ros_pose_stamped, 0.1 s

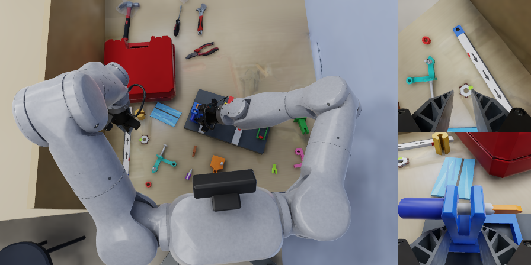R 411 24 45, 31 65 -69, 90 -43 0, 24. L 329 275 179, -27 5 -96, 58 80 -12, 21. Camera 22 50 1057, 30 -3 -95, -10 -99 0
right_pose: {position: {x: 0.4112, y: 0.0243, z: 0.0449}, orientation: {x: -0.776, y: -0.492, z: -0.333, w: 0.210}}
right_gripper: {position: 0.0239}
left_pose: {position: {x: 0.3291, y: 0.2748, z: 0.1787}, orientation: {x: -0.312, y: -0.940, z: 0.021, w: 0.135}}
left_gripper: {position: 0.0205}

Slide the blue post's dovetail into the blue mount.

right_pose: {position: {x: 0.4153, y: 0.0224, z: 0.0445}, orientation: {x: -0.778, y: -0.491, z: -0.333, w: 0.207}}
right_gripper: {position: 0.0000}
left_pose: {position: {x: 0.3294, y: 0.2748, z: 0.1789}, orientation: {x: -0.312, y: -0.940, z: 0.020, w: 0.135}}
left_gripper: {position: 0.0211}
